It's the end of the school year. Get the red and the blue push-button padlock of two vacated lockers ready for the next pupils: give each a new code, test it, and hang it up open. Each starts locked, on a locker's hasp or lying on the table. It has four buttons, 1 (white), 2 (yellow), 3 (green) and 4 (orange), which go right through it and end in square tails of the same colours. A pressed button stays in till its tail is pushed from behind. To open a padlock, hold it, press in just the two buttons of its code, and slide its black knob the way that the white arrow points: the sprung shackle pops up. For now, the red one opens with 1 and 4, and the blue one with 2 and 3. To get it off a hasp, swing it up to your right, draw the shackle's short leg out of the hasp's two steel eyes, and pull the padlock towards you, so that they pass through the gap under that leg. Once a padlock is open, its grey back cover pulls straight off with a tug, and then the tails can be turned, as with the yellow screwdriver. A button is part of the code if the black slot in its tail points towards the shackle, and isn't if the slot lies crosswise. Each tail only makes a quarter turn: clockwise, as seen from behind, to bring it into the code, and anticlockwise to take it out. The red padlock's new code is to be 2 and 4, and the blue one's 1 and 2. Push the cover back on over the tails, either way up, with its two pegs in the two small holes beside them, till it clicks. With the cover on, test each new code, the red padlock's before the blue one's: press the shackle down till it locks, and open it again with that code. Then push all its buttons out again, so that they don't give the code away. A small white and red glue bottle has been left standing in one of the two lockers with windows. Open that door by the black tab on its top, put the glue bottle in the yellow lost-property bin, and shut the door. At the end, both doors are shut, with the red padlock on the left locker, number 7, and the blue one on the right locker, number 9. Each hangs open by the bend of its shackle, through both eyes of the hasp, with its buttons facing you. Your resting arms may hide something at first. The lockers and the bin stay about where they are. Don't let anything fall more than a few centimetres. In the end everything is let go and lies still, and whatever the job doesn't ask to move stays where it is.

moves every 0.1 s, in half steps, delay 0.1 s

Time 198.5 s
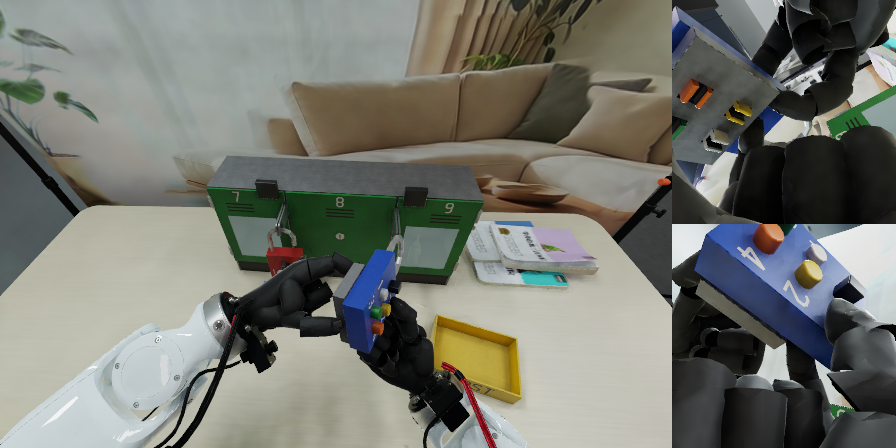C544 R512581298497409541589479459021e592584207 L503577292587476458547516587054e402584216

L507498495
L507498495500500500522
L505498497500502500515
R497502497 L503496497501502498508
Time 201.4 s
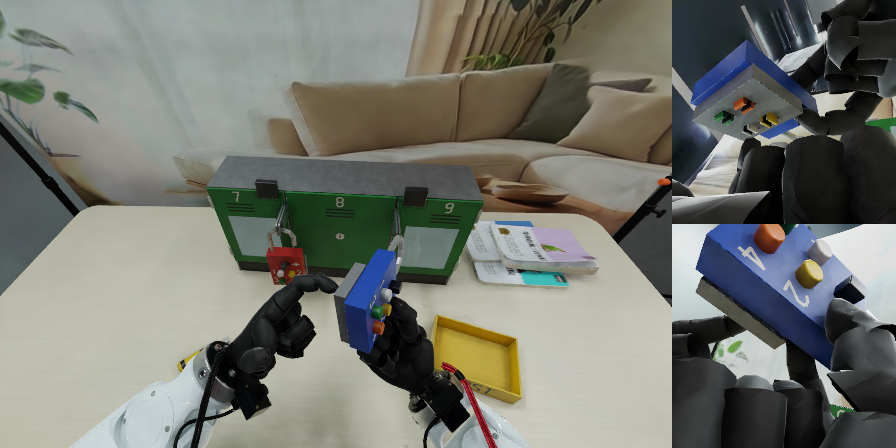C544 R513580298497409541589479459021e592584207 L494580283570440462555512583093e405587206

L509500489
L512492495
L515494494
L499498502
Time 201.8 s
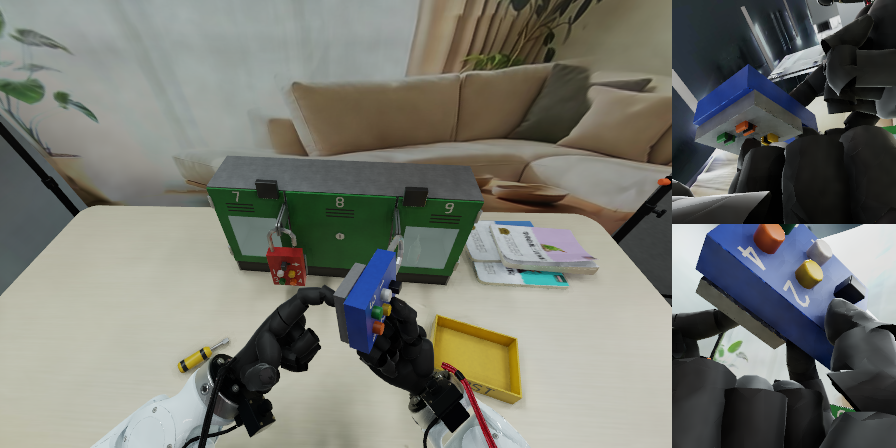C544 R512580298497409541589479460021e592584207 L496580280570440462554512583093e406588203

L486500507
L483502512
L484502513e504502501
L484502510e506504499
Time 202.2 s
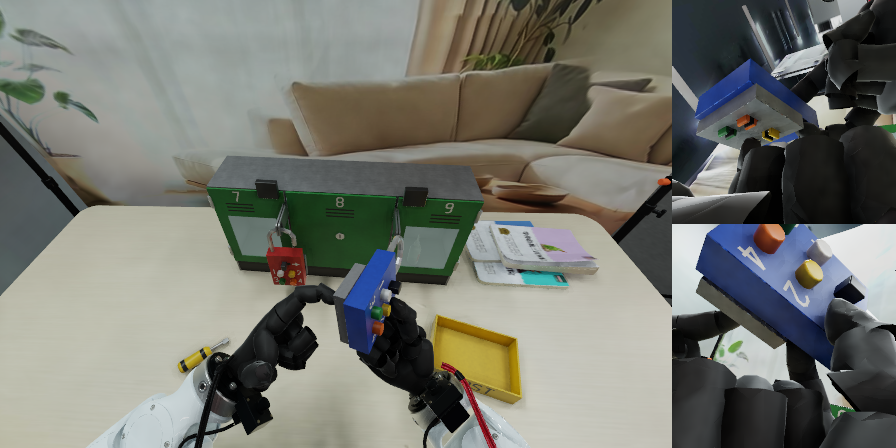C544 R512581297497409541589479460021e592584207 L494580281570439462555512583093e405587204

L483502512
L485502511
L487502510
L492500506
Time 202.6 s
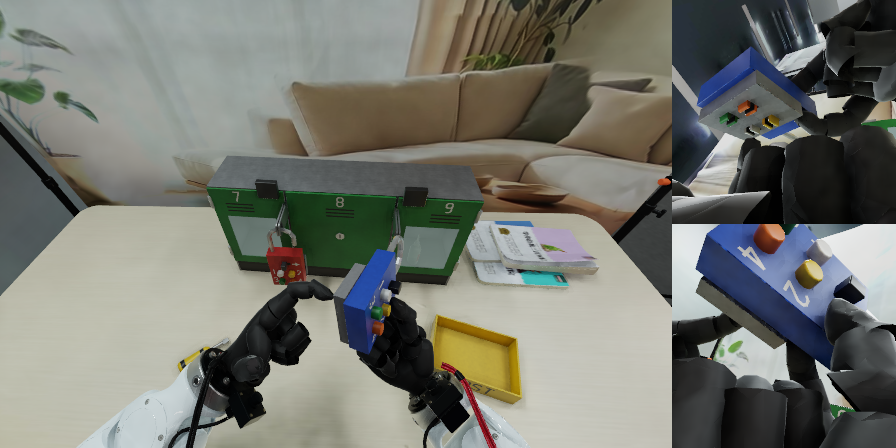C544 R512581297497409541589479460021e592584207 L492580283570439462555512583093e406588204

L495500503
L496500502
L497500503
L497500503
L497500503
L497500503
L497500503
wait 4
R500498503500498490490 L495498512509500515500
R503496505500496482490 L494496523516502528500
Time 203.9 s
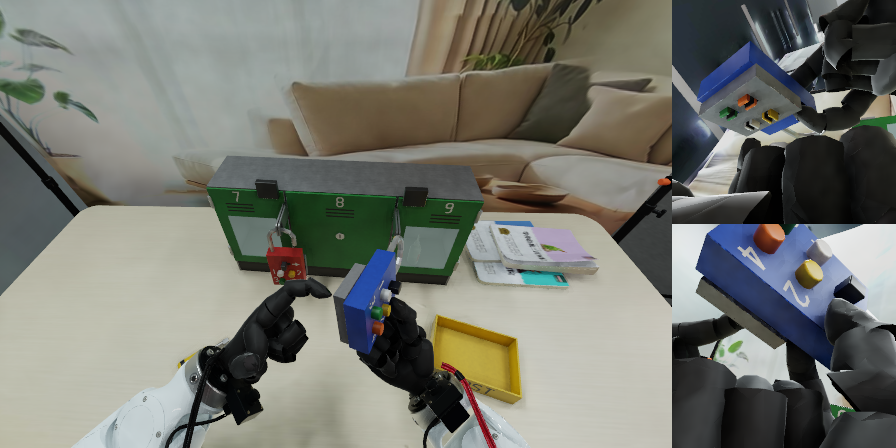C544 R512581298496409541589478460021e593584207 L491581283571441462554512583093e405587205

R506492505502496478490 L489490532517500532500
R503492505503496477490 L491492529519500534500
R502496507500496474490 L494492529519502534500
R502496507500498474490 L496492530517502532500
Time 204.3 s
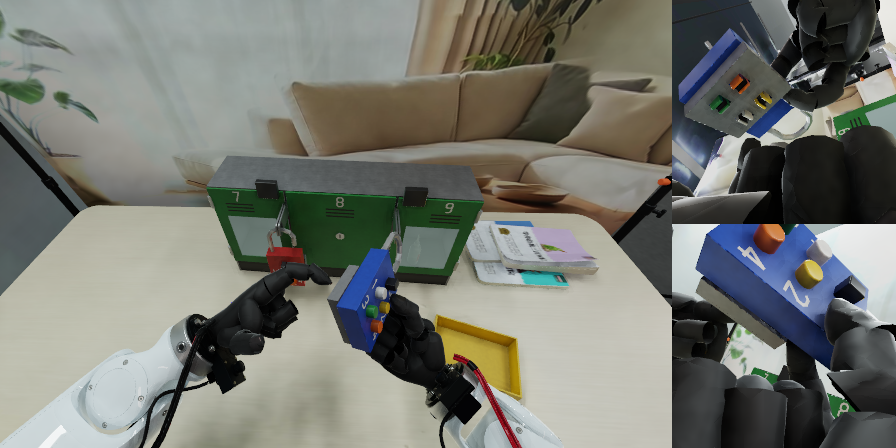C544 R513581299480411541585463462021e599579208 L490581289582465455552515584093e400584210

R503498505499498476490 L497492529519502531500
R501500506499496476490 L499492530520502532500
R501502506500496474490 L500492531519502534500
R499502507500496474490 L500492531519502534500
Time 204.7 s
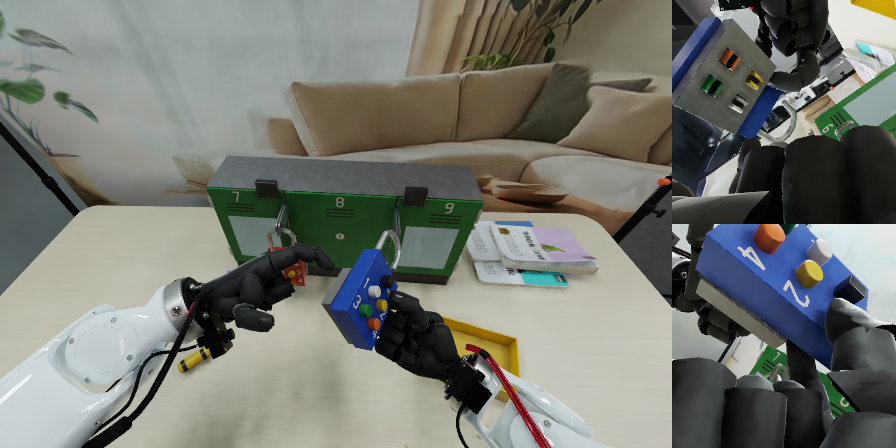C544 R513582300463417542577447465021e605573210 L489580295587492451549516585093e396580217

R499504507499496473490 L501494530519502534500
R499504507499496473490 L503494528517504532500
R499506507500496474490 L506496528517504532500
R498508506500496474490 L507496529520502532500
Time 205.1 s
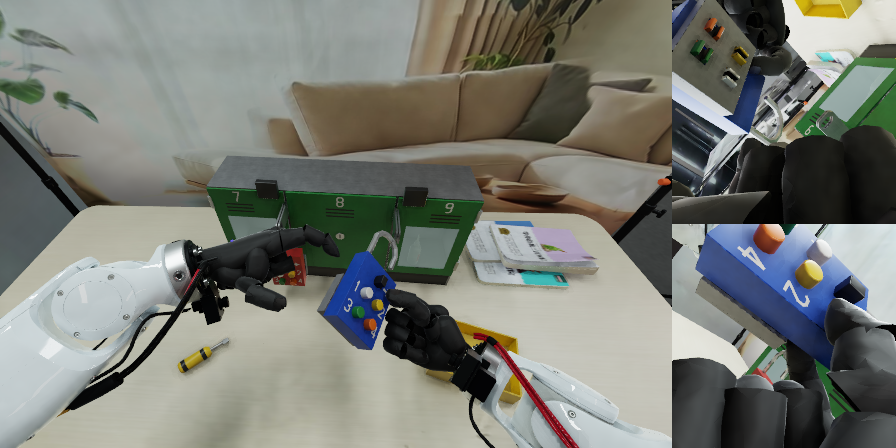C544 R513585302446427542566432468021e609567212 L489579302585519451547517587093e395576226

R498510506499496473490 L508498528520504532500
R498510506499496473490 L510498529517504532500
R496508507500496472490 L510500532517504532500
R496510507500494472490 L510500532517504532500
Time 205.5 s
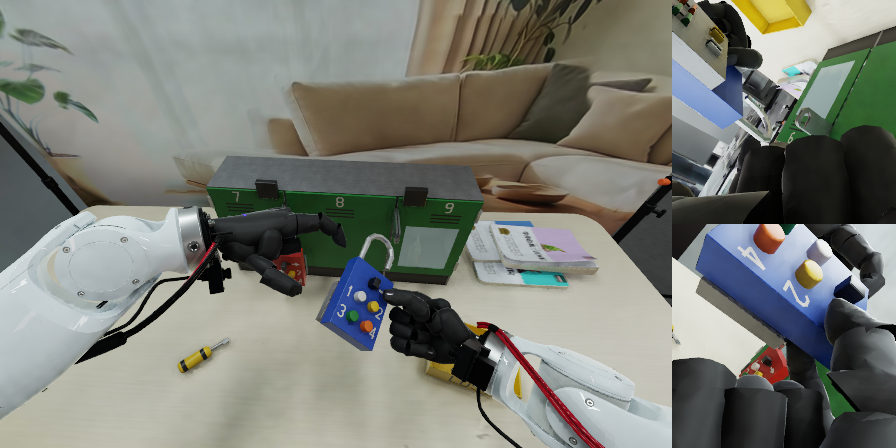C544 R513588303432440542552420470021e612563214 L490579308576546453545516588093e396573235

R498508506500494474490 L511502530517502532500
R499510507500496474490 L514504530517502532500
R498510506502494473490 L516506528517504532500
R496508507502494473490 L517508530517504532500
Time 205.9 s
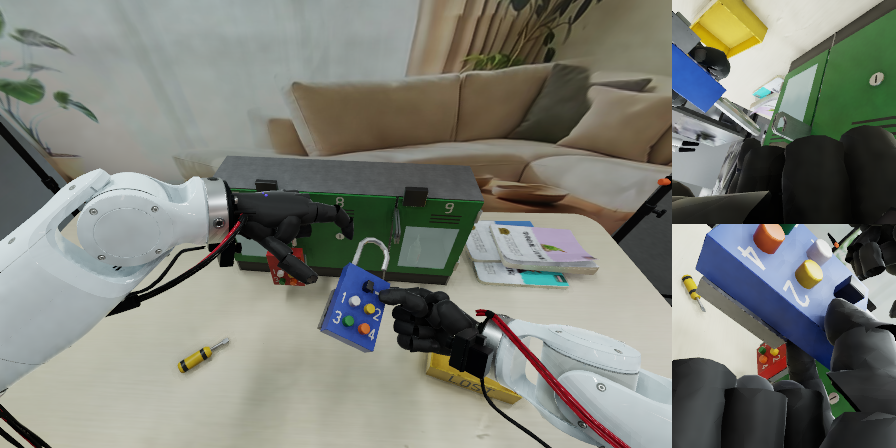C544 R513591304419456540536411473021e613560216 L492580315561568460542515589093e399569244

R498508509504494473490 L517510530517504532500
R498506509506494474490 L517512530517504532500
R499506507505496475490 L518512528516504531500
R498502506504496480490 L517512524512504526500
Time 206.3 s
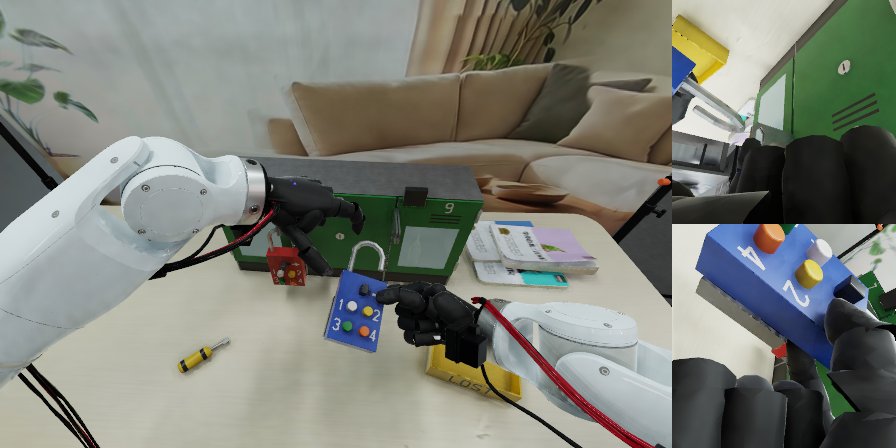C544 R513594306411473536518406472021e613559220 L495582322541586469541513590093e404565253

R495500503504496485490 L513512519509504520500
R496498505505496488490 L509512515507502516500
R497498503502496491490 L510510510507502514500
R497498503504498493490 L508510509505502512500
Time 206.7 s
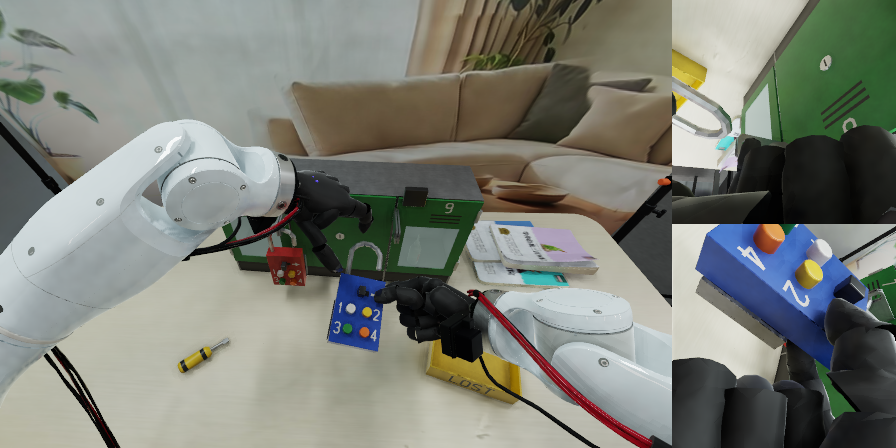C544 R513595307407482533508405470021e613558222 L497584325529592474541513590093e409563258

R497500503505498491490 L508510509505502512500
R497500500504496493490 L508510509505502512500
R499498502502498494490 L508510506505502509500
L503506503503500505500
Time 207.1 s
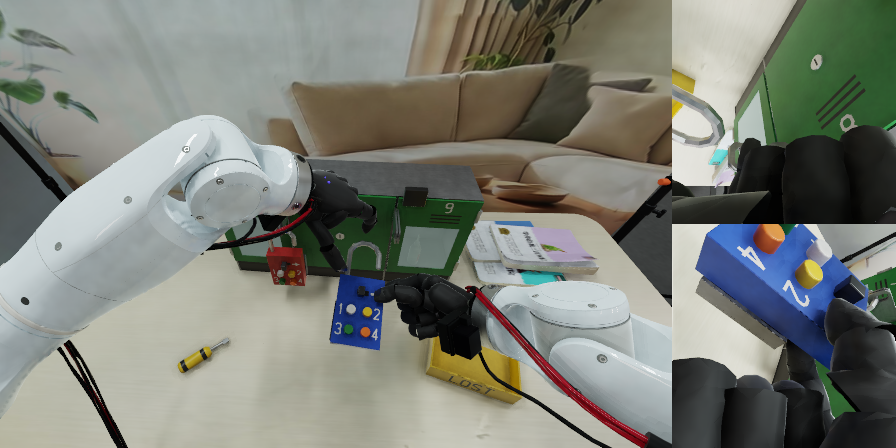C544 R513596308406487531502405468021e613558223 L499586328520596478541512590093e412561261

R496496499
R496496499
R496496499
R497498500
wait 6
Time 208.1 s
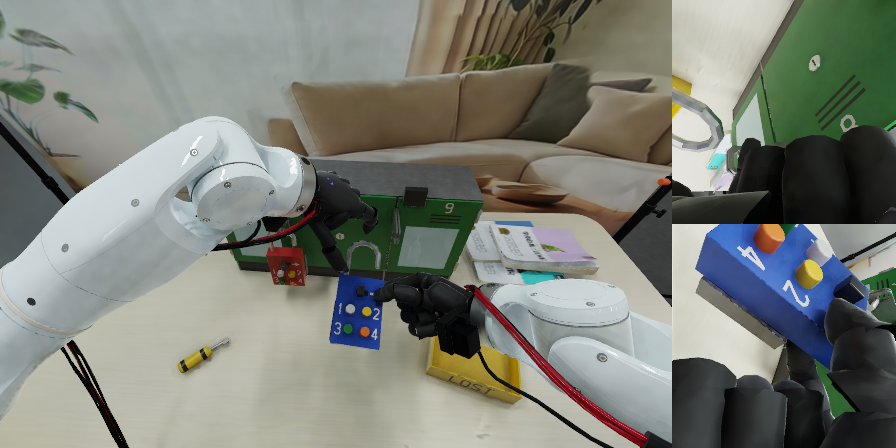C544 R513596308406488531502405468021e613558223 L499586328518596479541512591093e412561261

L501502486
L501504470
L498510467
L496510471
L493512474
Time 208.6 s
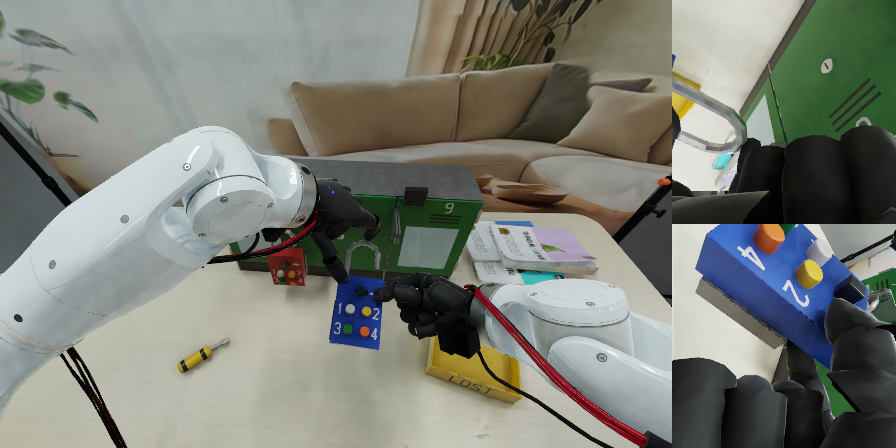C544 R513596308406488531502405468021e613558223 L499587323519596479541512591093e410563259

L494512472
L497510479
L497506487
L498506490
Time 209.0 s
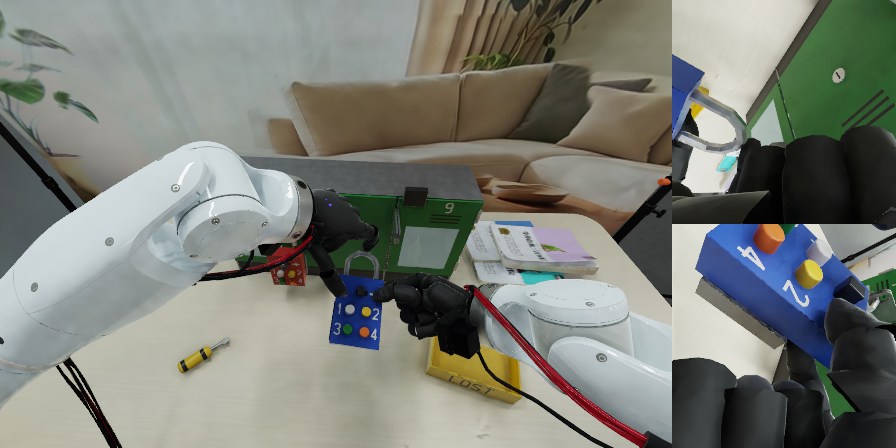C544 R513596307406488531502405468021e613558223 L498588319519596480541511591093e408564257

L497506487
L498494499494500501500
L497480510492500501500
L489462494485500503500
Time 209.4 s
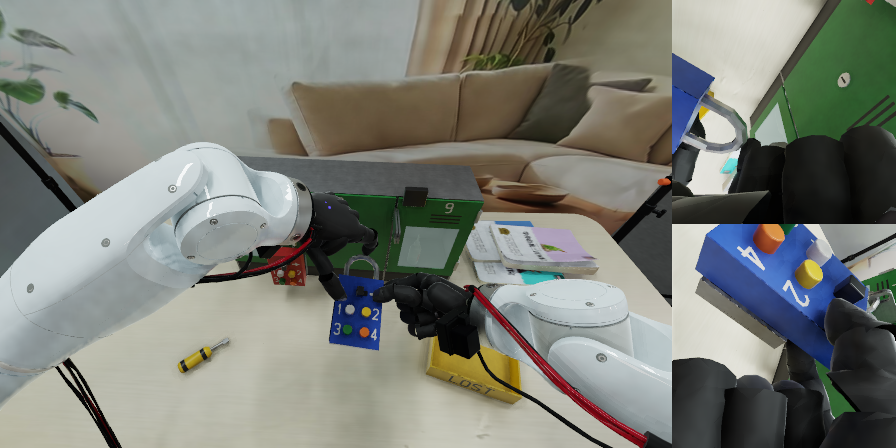C544 R513596307406488531502405468021e613558223 L498589318518596478541513590093e408564257

L483450470477498502500
L477438450472496503500
L473434436469496503500
L482456465484498500500
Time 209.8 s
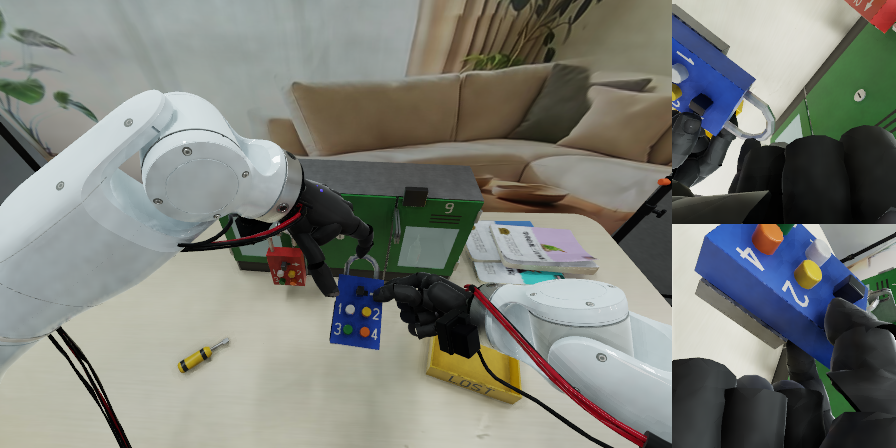C544 R513596308406488531502405468021e613558223 L494578309516590459539533586093e408560260

L495484496
hold
hold
L505516478
L510534454
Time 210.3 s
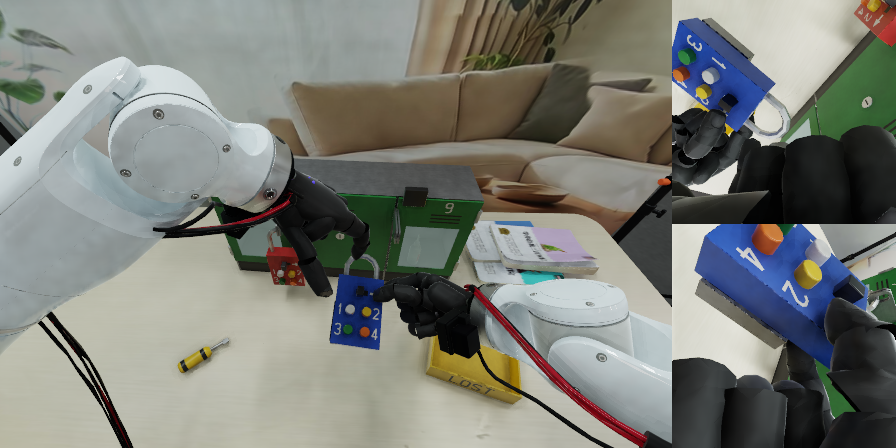C544 R513596308406488531502405468021e613558223 L493575306516588456538536585093e408558260

L512540448
L512540448
L513542443e479510478
L513540446e481508479
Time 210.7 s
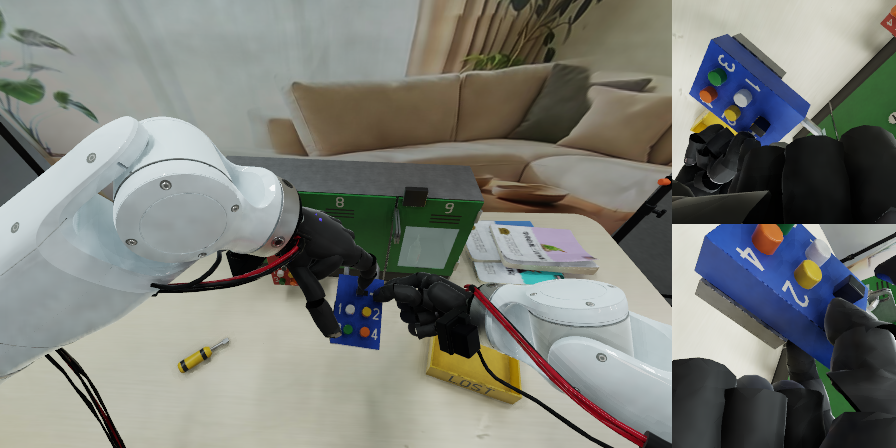C544 R513596308406488531502405468021e613558223 L496582296517588456538535585093e405562256

L504528473
L499520494
L498518506
L498520506
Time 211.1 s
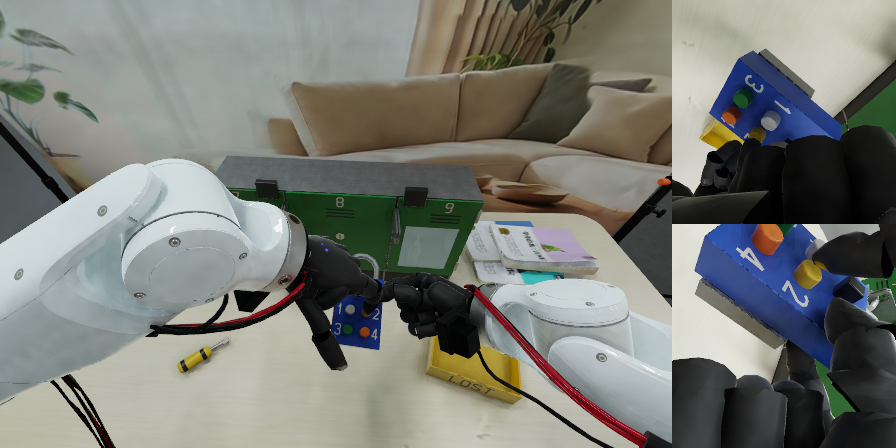C544 R513596308406488531502405468021e613558223 L497587292517588456539536585093e403563254

L500500497
L500478490
L477478497
L452488507
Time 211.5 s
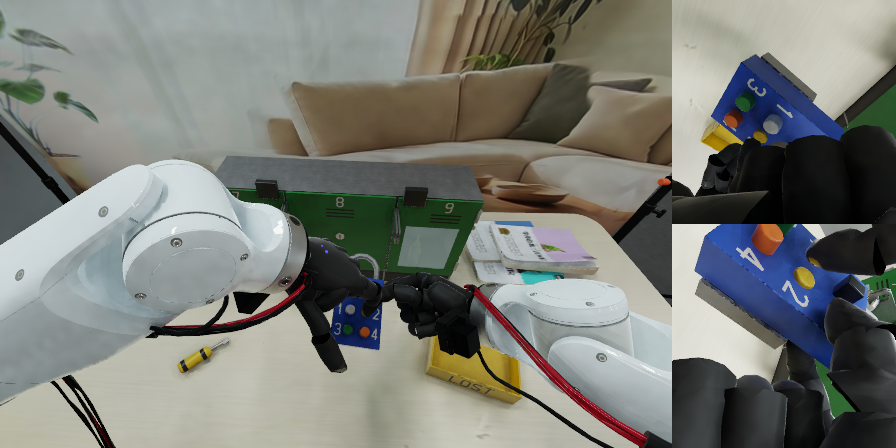C544 R513596308406488531502405468021e613558223 L496587291516588455539536585093e403563253

L463506511
L489514507
L499518504
L499520504
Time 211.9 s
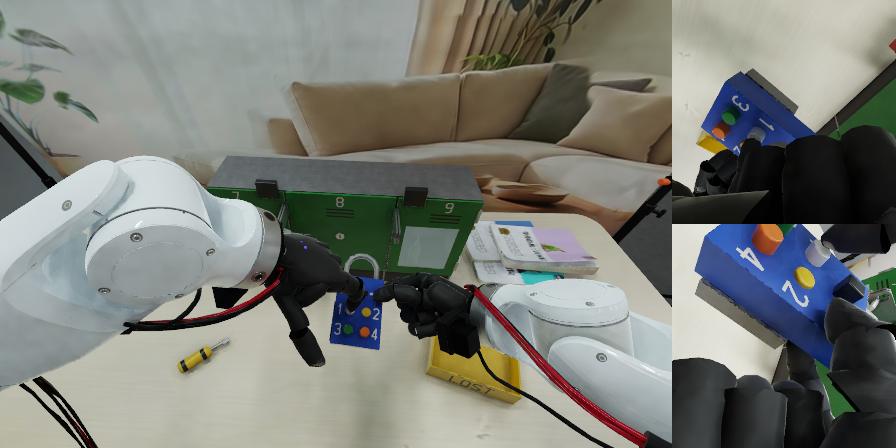C544 R513596308406488531502405468021e613558223 L491587293517588456539536585093e399562251

L498498499
L498478490
L496470515
L491474542
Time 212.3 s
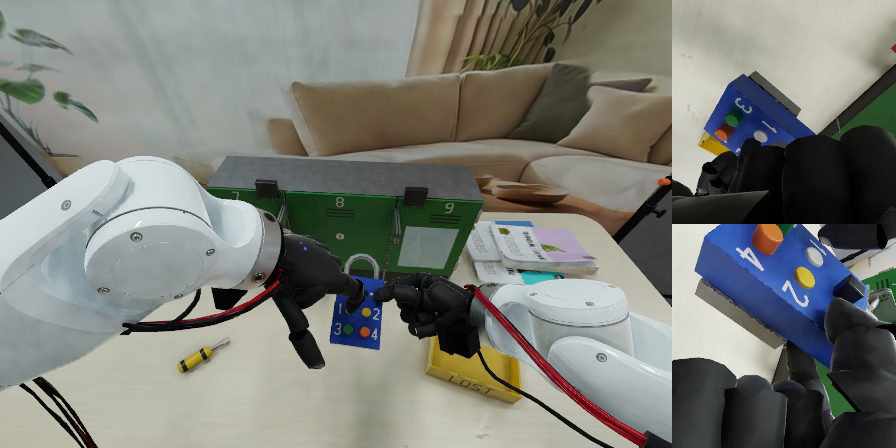C544 R513596308406488531502405468021e613558223 L491586292516588455539536585093e399562251

L496496543
L502516533
L511516515
L514508501
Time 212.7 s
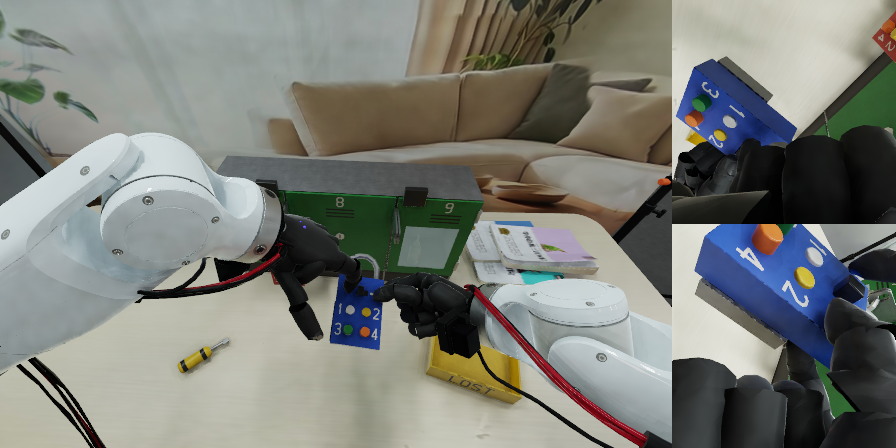C544 R513596308406488531502405468021e613558223 L490586299516588456538536585093e401561254

L517502498
L517502498
L497494497
L477486494
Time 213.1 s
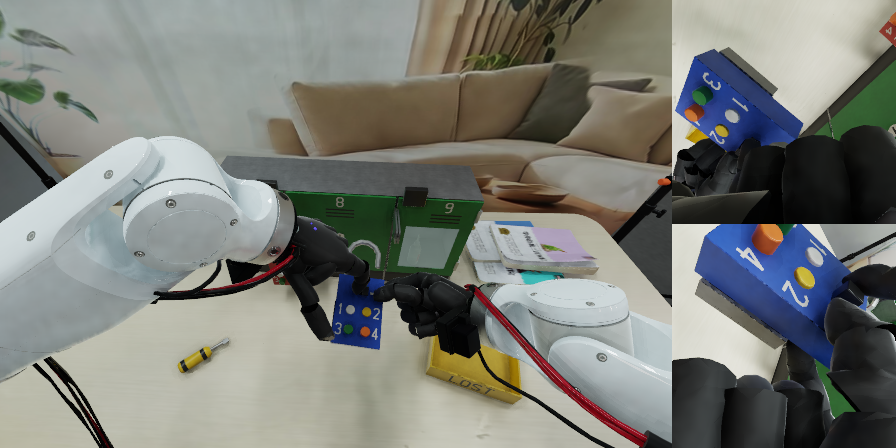C544 R513596308406488531501405468021e613558223 L493586299516588455538536585093e402562254

R498498499500500503490 L469476490498498496500
R498498499501500506490 L472472487498498493500
R500496497498502512490 L480480486496496483500
R503496497498504519490 L490486487492494475500
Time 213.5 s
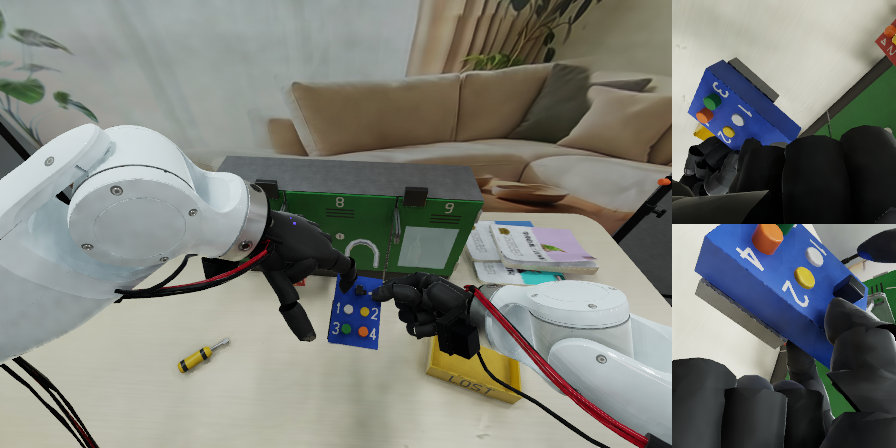C544 R512594307406484531505406468021e613558223 L488582297521586454539536585093e398561251

R504496495497504523490 L497496487486492470500
R504498495497506526490 L502498491485492467500
R505498497497506526490 L501500493485490467500
R507500495497506526490 L501498493484490466500
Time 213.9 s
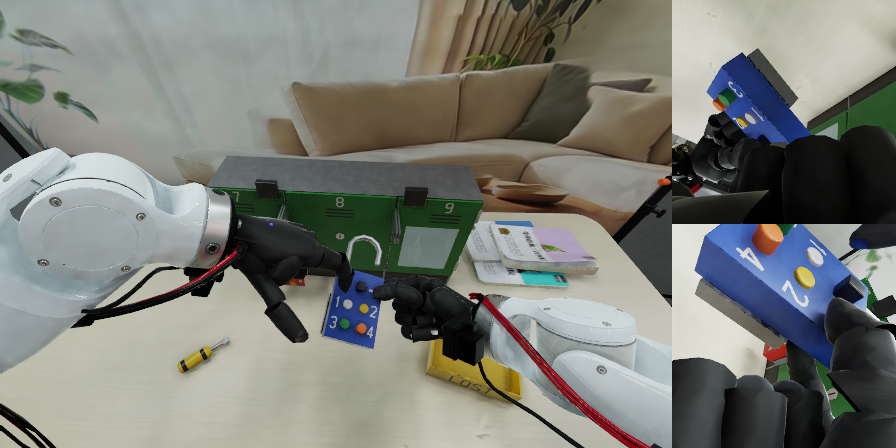C544 R512592306412468534522408468021e613559220 L489580294541575448543534584093e393564243

R507498495498506524490 L499498492484492466500
R505498494497504526490 L498500493484490466500
R504498495497504526490 L498500496484490466500
R504500495497506526490 L499498494484492466500
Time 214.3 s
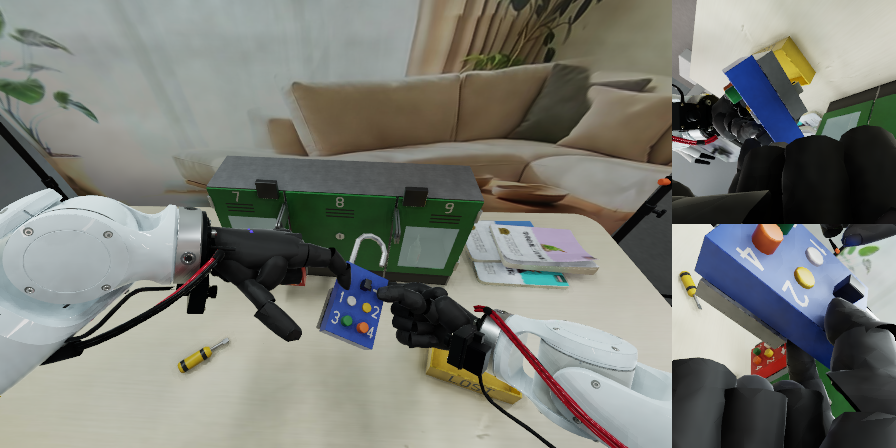C544 R512590305421451537539413469021e613561217 L490579292561555444547532582093e390567234

R502498494497506526490 L498498496484490466500
R502498494497506526490 L497498495484490466500
R504498495498506527490 L497500495484492466500
R504498493498504527490 L497500497485492467500
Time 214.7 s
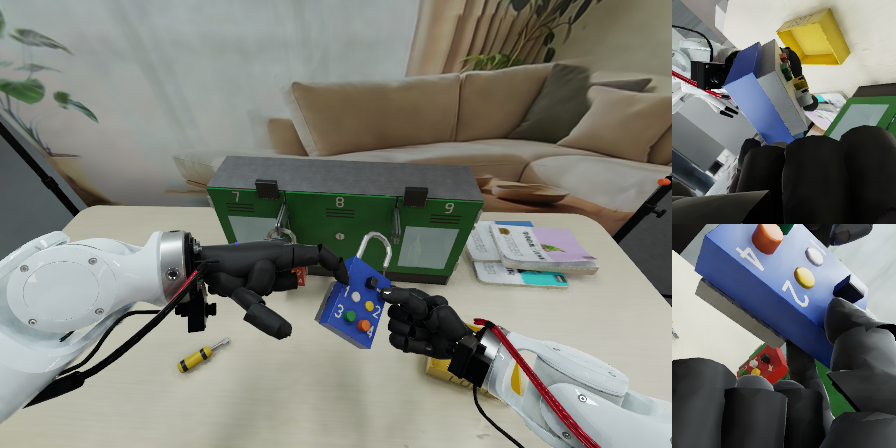C544 R512588304434437540554422468021e611564215 L490577291576531443550529582093e390571226

R504498493497504526490 L497498497484490466500
R504498493497506526490 L498498496484490466500
R502498494498506527490 L498500496484492466500
R501498493498504527490 L497500497482492465500
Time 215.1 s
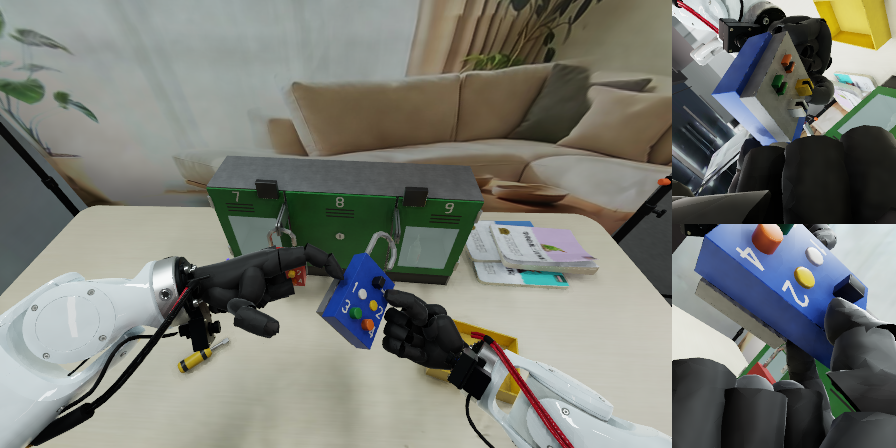C544 R513586302449425542568435466021e608569212 L490576290584505445552525582093e391575219

R501498493498504527490 L496502499481492466500
R502496491497504529490 L497504497483492468500
R500496490497504529490 L497504497484490466500
R499496492498504527490 L496506499482490465500
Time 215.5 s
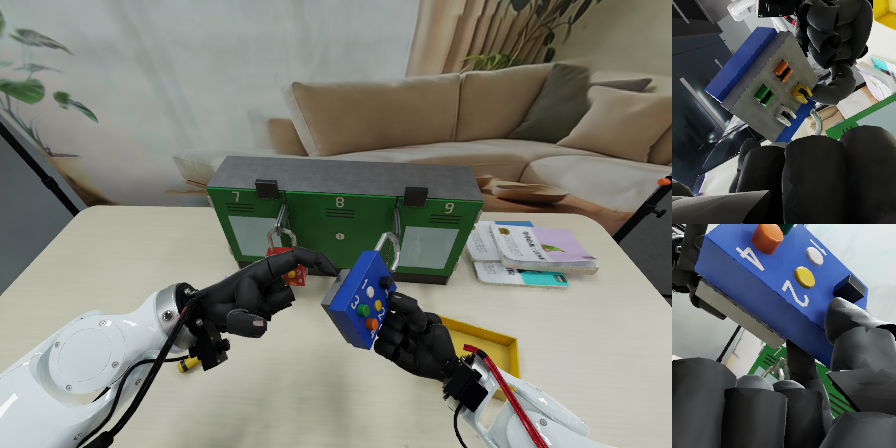C544 R513584301467416544579450465021e604574210 L490575289584477451554521582093e395580213

R498496493497504526490 L496508499483492468500
R496496492497504526490 L498510499484492472500
R498498493499504517490 L500508497488496480500
R498500493497504516490 L498510499487496481500
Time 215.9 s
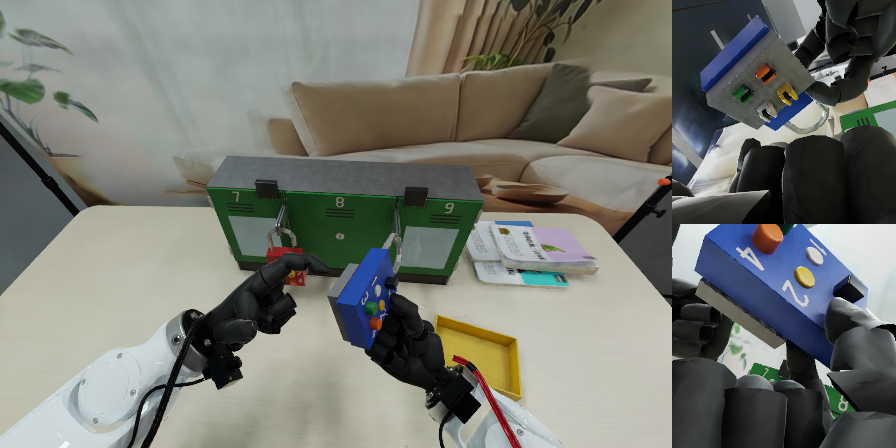C544 R513582299484412545586466463021e598580208 L489576289579454459554518582093e401584208

R498496493498502522490 L498508499488494477500
R495496493499502520490 L500512497488494480500
R495502496498502509490 L500508500493498489500
R497504497 L500504500
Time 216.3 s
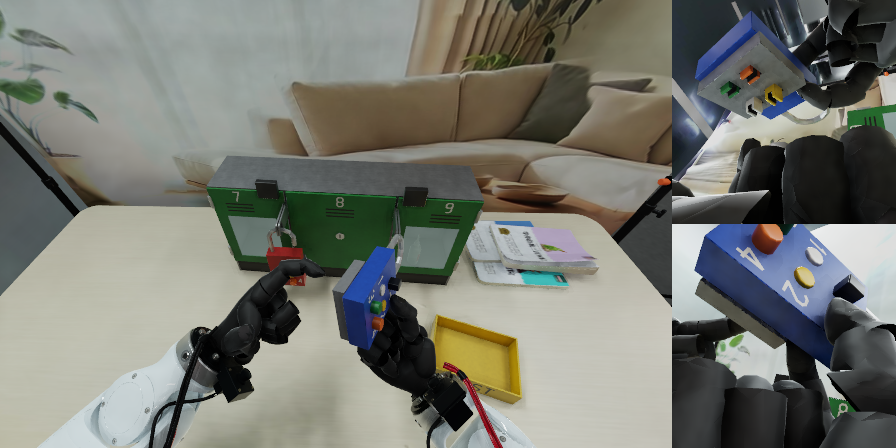C544 R512580298497411546589477461021e594583207 L489577289573441465554517583093e404587205

R498504499
hold
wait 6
L517502488
L535502480500504497500
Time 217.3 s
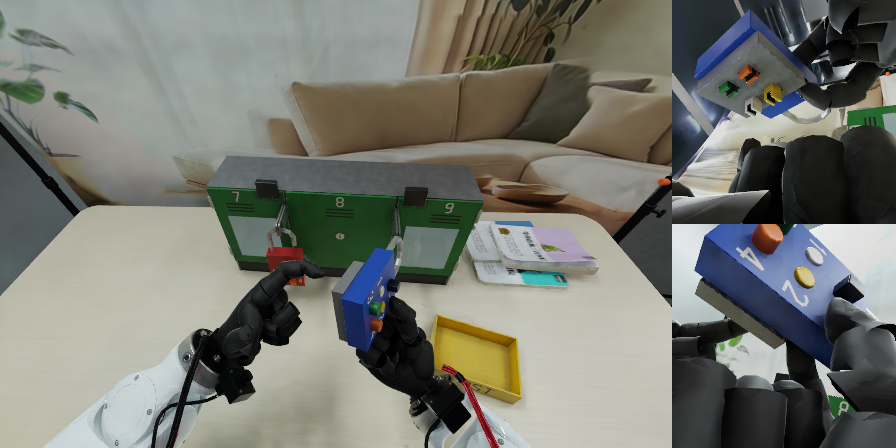C544 R512581298497411546589477461021e594583206 L490578288572440466554517583093e405587205

L532500480
L520498488
L516496493
L518496491
